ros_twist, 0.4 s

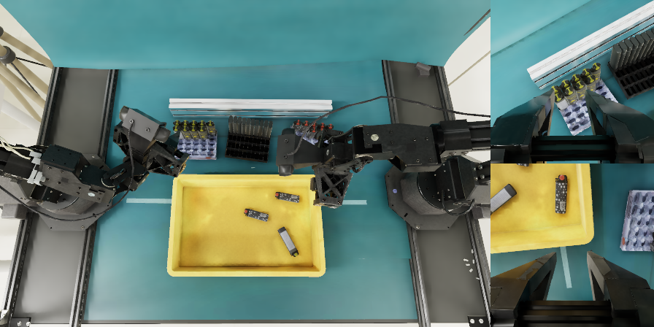R 4 -140 166, -1 12 -99, 99 -12 -2, 31. L 106 184 189, 76 -34 -56, -48 -87 -13, 31. Camera -158 24 806, 29 -1 -96, 0 -100 1

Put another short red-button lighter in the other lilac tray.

right_twist: {linear: {x: -0.031, y: 0.101, z: -0.050}, angular: {x: -0.25, y: 0.03, z: -0.09}}
right_gripper: {position: 0.032}
left_twist: {linear: {x: -0.036, y: 0.043, z: 0.052}, angular: {x: 0.13, y: 0.12, z: -0.30}}
left_gripper: {position: 0.032}
